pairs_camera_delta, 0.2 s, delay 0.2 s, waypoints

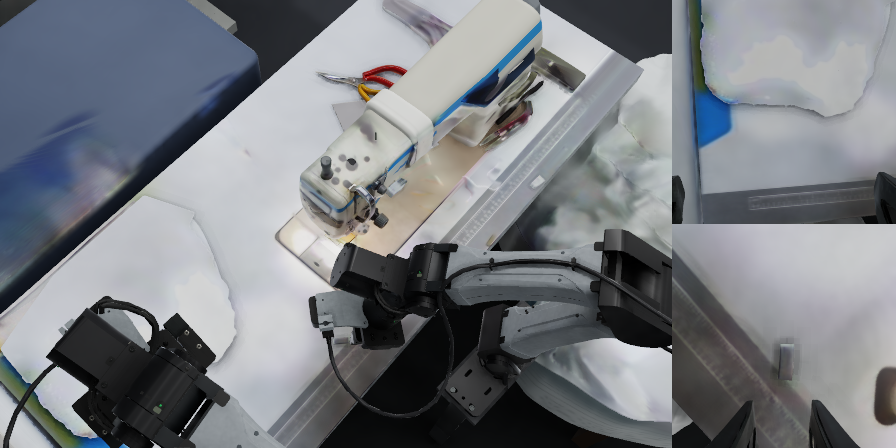R 30 166 1107, -38 45 81, -16 -89 42, 29. L -225 176 838, -30 9 95, 71 -64 29, 98. Camera 1128, 0 -43 -90

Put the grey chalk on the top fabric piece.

R: position x=-18 y=+18 z=+35 rotation rx=+0.3 ry=+1.9 rz=+2.8 grip=-1
